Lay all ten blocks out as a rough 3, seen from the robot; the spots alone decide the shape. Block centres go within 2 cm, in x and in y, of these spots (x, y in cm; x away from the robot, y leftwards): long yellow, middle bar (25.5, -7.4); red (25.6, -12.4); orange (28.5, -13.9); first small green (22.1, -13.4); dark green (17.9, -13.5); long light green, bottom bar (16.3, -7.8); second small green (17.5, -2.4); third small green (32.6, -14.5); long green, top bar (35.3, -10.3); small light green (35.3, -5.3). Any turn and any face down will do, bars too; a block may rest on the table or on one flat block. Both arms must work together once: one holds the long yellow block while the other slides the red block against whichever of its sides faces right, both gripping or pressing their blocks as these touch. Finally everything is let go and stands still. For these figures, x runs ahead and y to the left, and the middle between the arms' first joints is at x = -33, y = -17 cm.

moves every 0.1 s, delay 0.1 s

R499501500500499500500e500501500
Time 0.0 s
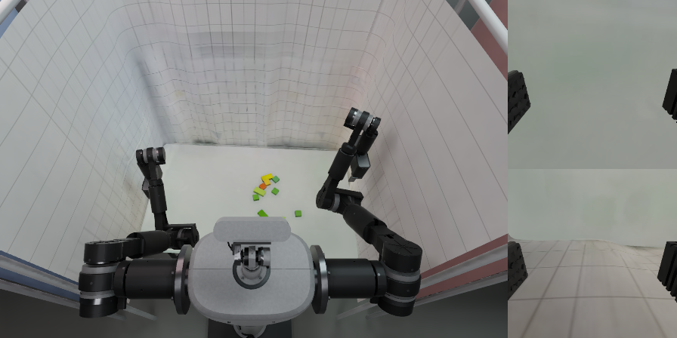C558 R603761408500600500499500600080e579762376 L395815410500600498503502600080e421792346

R498503501499497499500e498501499 L499501499
R496506502498492498500e497503497 L499501499
R493509502497488497500e496505495
R489512502496484497500e494507493
R486515502494480496500e492509491
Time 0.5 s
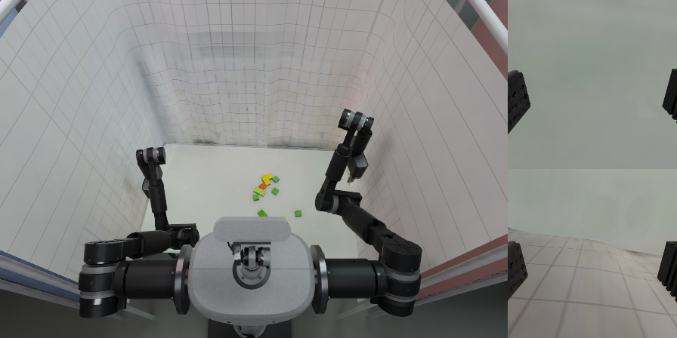C558 R601764409504600497483504598080e578764375 L395815410500600498503502600080e422792346

R484518502493476496500e492510489
R482521502492473496500e491512488
R480523501491471495500e490513486
R477525500490469495500e489513484
R475527498489467496500e488514483
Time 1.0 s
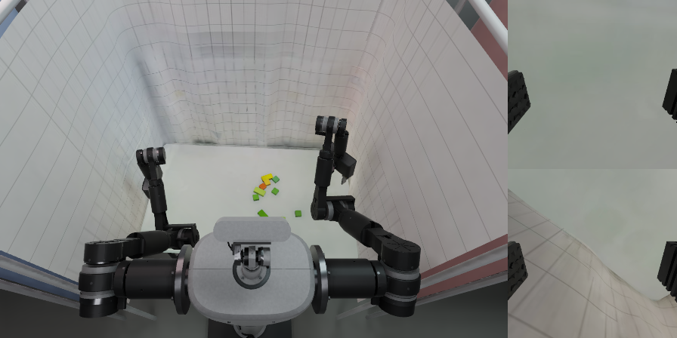C558 R592774410516598488438520576080e574770368 L395815410500600498503502600080e422792346

R473528497488465496500e488514482
R471530495487464496500e488514481
R471531493486464497500e488514480
R470532491485464497500e489513479
R469531489485463497500e489513479
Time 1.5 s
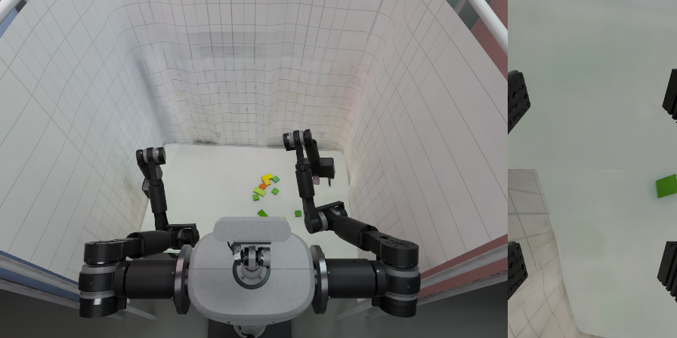C558 R578789408533593482408536513080e568777359 L395815410500600498503502600080e422792346

R469531487484463497500e489512478
R470531486484465497500e489511479
R471530485484466497500e490510479
R472529483484467497500e490509479
R472527483484468498500e491508480
